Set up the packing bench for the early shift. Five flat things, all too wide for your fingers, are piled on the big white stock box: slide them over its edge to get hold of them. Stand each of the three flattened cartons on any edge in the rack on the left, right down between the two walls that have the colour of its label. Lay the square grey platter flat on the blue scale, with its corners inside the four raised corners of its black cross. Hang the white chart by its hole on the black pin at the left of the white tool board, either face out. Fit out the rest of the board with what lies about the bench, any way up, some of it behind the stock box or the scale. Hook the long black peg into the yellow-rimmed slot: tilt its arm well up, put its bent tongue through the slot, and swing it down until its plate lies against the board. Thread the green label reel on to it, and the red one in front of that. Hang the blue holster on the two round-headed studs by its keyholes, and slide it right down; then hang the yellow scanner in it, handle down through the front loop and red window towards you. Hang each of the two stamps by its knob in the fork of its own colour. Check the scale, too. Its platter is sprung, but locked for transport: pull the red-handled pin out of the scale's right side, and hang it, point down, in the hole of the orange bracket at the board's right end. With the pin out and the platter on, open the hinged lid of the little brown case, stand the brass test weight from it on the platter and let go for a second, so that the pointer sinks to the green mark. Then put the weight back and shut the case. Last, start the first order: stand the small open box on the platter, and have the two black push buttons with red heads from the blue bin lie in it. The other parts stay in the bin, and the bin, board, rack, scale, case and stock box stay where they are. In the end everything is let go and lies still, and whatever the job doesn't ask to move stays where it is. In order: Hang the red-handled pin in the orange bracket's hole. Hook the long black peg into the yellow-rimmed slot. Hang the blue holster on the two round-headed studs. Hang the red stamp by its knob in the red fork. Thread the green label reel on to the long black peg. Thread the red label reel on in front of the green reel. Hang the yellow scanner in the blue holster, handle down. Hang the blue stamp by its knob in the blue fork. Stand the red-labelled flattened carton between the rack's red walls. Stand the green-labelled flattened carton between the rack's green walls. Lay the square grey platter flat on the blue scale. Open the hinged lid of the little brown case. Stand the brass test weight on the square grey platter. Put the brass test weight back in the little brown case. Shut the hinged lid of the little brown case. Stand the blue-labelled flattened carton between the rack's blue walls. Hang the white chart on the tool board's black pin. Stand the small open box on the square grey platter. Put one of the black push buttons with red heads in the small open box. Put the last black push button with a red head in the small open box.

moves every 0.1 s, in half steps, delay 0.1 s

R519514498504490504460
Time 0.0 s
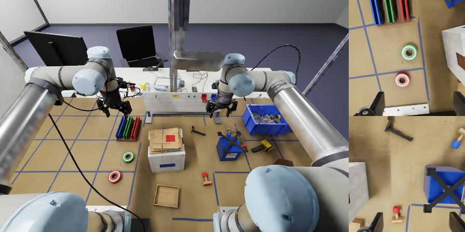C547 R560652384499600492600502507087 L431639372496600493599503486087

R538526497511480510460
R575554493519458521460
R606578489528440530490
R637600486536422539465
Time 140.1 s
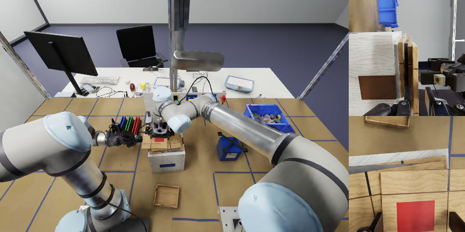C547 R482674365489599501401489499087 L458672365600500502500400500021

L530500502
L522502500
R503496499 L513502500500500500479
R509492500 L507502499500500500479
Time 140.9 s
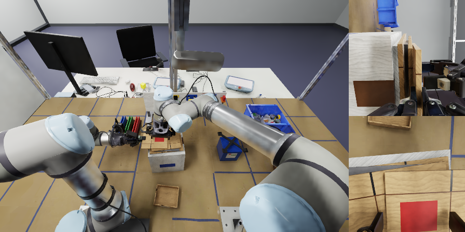C547 R483673365489599500401489499087 L462672365600500502500400500008

R513340500502500492500 L500500500500500500492
R514308498501500489500 L500500500500500500492
R515286496501500489500
R516274495501500489500
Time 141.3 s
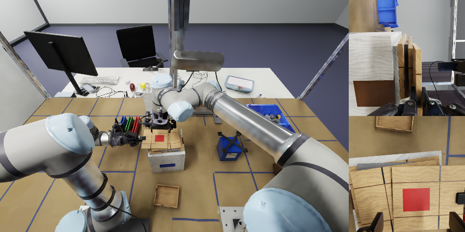C547 R484656365493600500400493499087 L462672365600500502500400500008

R517270493501500489500
R517270493501500489500
R514304494500500491500
R512336495500500491500
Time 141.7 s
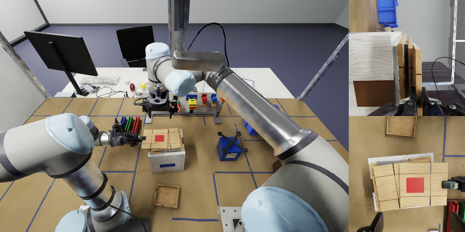C547 R486629365497600500400497499087 L462672365600500502500400500008

R507390495
R504432496
R501464498
R500482500
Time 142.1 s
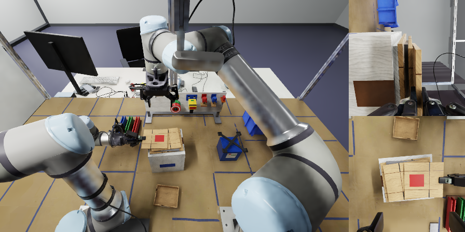C547 R488613364500600500400500499087 L462672365600500502500400500008

R500492500
hold
hold
hold
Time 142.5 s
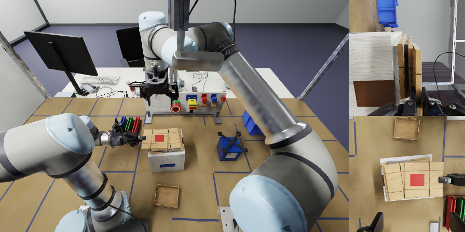C547 R488611364500600500400500499087 L462672365600500502500400500008

hold
hold
hold
hold
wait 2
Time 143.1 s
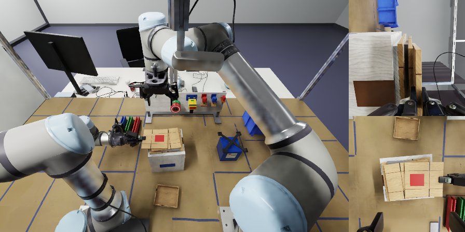C547 R488612364500600500400500499087 L462672365600500502500400500008

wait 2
L496482500
L491464500
L484448510498500504492
L478438520498498508492
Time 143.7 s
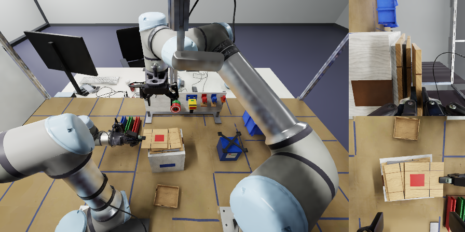C547 R488612364500600500400500499087 L462670365600500502500400500008

L468434555496496521492
L458432588494492530492
L444426629494490544492
L433420659493490555492
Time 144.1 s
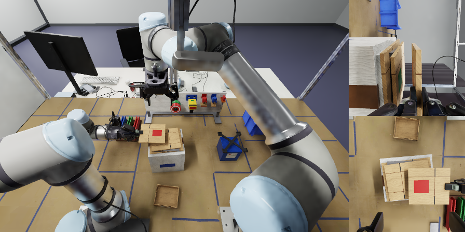C547 R488612364500600500400500499087 L458663371600507503507400502008

L422428680493494571492
L414436692494496582492
L408472691494502600492
L404504689496504614492
